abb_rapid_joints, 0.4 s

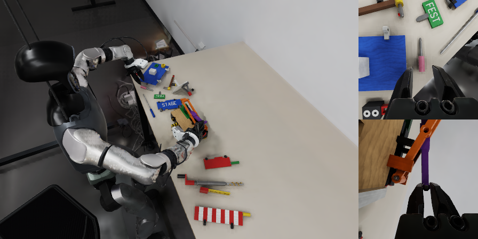R joints -63 -49 93 20 -15 4 -28, 427 -84 107, 80 59 -14, -3 27 96, 10. L joints -53 78 -71 47 -43 8 -67, 291 336 50, 28 -32 -90, -73 -68 1, 28. Camera 117 -545 792, 26 58 -77, 92 -40 0
T_ROB_R: MoveAbsJ [-62.8,-49.3,92.6,20.2,-15.4,4.2,-27.8], vmax, fine, tool0;
T_ROB_R: g_MoveTo 9.7;
T_ROB_L: MoveAbsJ [-52.5,77.6,-70.7,46.6,-43.5,7.7,-67.3], vmax, fine, tool0;
T_ROB_L: g_MoveTo 28.4;

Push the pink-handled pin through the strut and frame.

T_ROB_R: g_MoveTo 0.0;
T_ROB_L: MoveAbsJ [-52.5,77.7,-71.1,47.3,-43.4,7.9,-67.3], vmax, fine, tool0;
T_ROB_L: g_MoveTo 28.1;
